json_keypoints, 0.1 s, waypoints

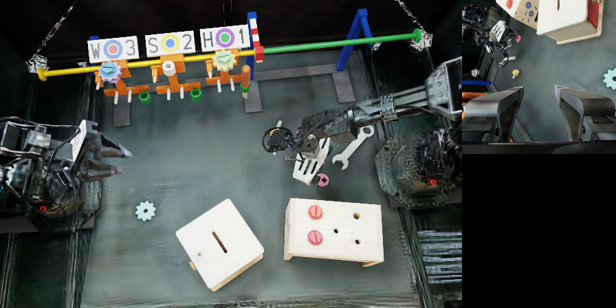R 9 -206 45, -13 -21 -97, -87 50 0, 53. L -10 245 251, -7 -78 -62, -43 58 -69, 38. Camera -309 23 1003, 37 -1 -93, -6 -100 -2
{"right": {"points": [24.1, -180.4, 161.0, 40.1, -224.1, 44.6, -22.7, -187.9, 45.0]}, "left": {"points": [-1.8, 339.3, 325.3, -22.2, 261.9, 231.3, 2.4, 228.4, 271.2]}}

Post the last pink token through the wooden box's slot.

{"right": {"points": [15.9, -195.1, 157.8, 32.2, -236.6, 40.8, -29.9, -200.6, 41.3]}, "left": {"points": [-3.0, 337.3, 325.3, -23.4, 260.6, 230.5, 2.3, 226.1, 271.5]}}
